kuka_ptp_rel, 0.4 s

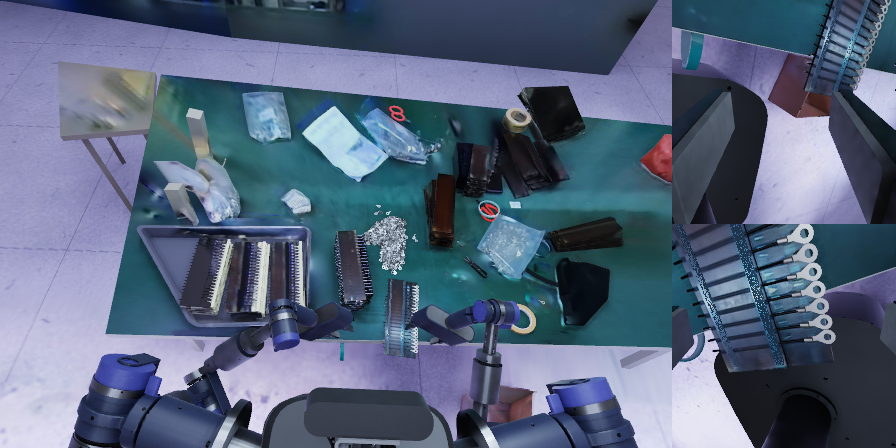R joints 103 -97 -73 -114 11 117 26, 351 -231 76, 12 32 -94, -33 -88 -34, 86. L joints 64 96 -46 -114 -22 101 -89, 320 16 156, 13 -51 -85, 22 -82 53, 42. Camera -99 46 1339, 56 1 -83, 4 -100 2

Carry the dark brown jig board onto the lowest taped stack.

R: PTP_REL {A1 -0.05, A2 -0.01, A3 0.05, A4 -0.06, A5 0.00, A6 -0.05, A7 -0.12}
R: GRIP(85.9)
L: PTP_REL {A1 3.44, A2 0.04, A3 0.13, A4 0.83, A5 1.84, A6 -6.21, A7 1.38}
L: GRIP(40.0)
